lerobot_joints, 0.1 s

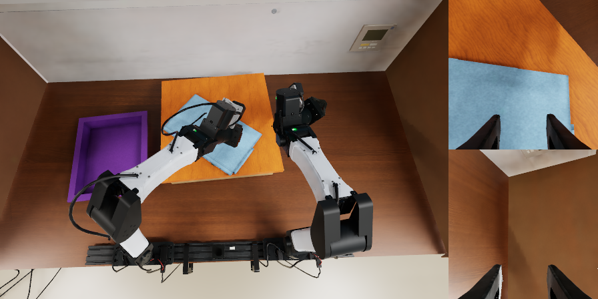R joints 9 86 62 -10 57 -44, 405 -335 267, 56 -76 -31, -4 -40 91, 34. L joints -40 102 80 -23 -1 -12, 377 -72 189, 53 -45 -72, -52 -84 14, 35. Camera -33 -29 918, 42 0 -91, -3 -100 -1
{"right_j1.pos": 8.7, "right_j2.pos": 86.2, "right_j3.pos": 61.8, "right_j4.pos": -10.0, "right_j5.pos": 56.7, "right_j6.pos": -44.2, "right_grip.pos": 36, "left_j1.pos": -40.2, "left_j2.pos": 102.2, "left_j3.pos": 79.8, "left_j4.pos": -23.5, "left_j5.pos": -0.8, "left_j6.pos": -11.5, "left_grip.pos": 37}

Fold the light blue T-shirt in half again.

{"right_j1.pos": 3.4, "right_j2.pos": 89.0, "right_j3.pos": 65.7, "right_j4.pos": -8.2, "right_j5.pos": 54.2, "right_j6.pos": -46.5, "right_grip.pos": 37, "left_j1.pos": -44.8, "left_j2.pos": 104.7, "left_j3.pos": 82.0, "left_j4.pos": -22.9, "left_j5.pos": -1.7, "left_j6.pos": -12.1, "left_grip.pos": 38}
